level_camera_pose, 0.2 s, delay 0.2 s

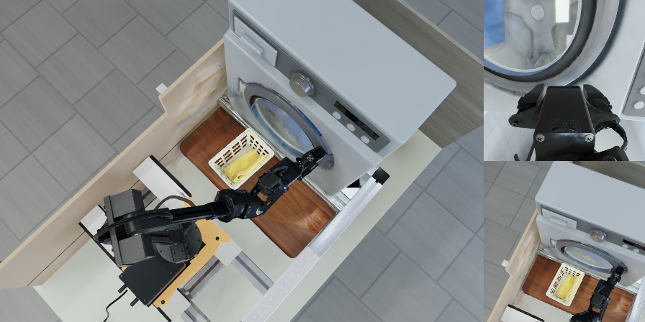R 146 775 209, 77 13 63, 10 -99 9, 51. Camera 1061, 0 97 25, 100 0 0
R537694302577513563510401509051

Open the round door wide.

R543706298578520559516402512052
